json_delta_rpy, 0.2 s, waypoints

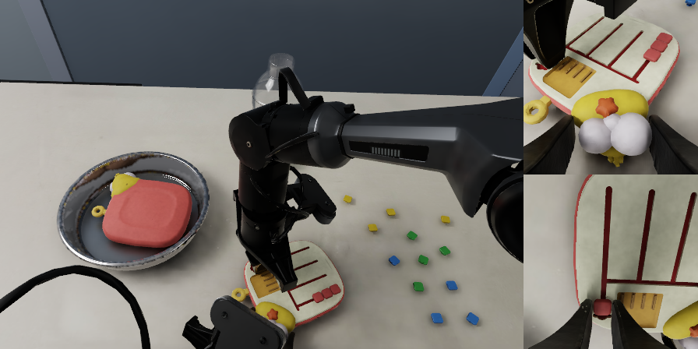R 265 -5 34, -4 2 -100, -90 -44 3, 13. L 170 -19 23, 74 -41 -54, -50 -87 -1, 56. Camera 0 7 509, 68 -2 -73, 3 -100 4

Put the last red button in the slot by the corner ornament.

{"right": {"position": {"x": 5.4, "y": -17.0, "z": 2.9}, "rotation": {"roll": -0.3, "pitch": 0.2, "yaw": -0.3}, "grip": 0.00}, "left": {"position": {"x": -1.6, "y": -1.6, "z": -0.2}, "rotation": {"roll": -0.1, "pitch": 0.3, "yaw": 0.2}, "grip": 0.16}}
